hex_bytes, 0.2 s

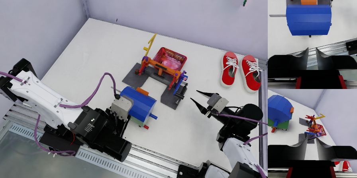R 252 622 356, -72 1 70, 60 -50 63, 35. L -40 652 247, 43 64 64, 84 -3 -54, 27. Camera 800, 1 85 53, 100 -1 0

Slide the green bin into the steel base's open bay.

8008008008008008009857A37FC83680684283DB44
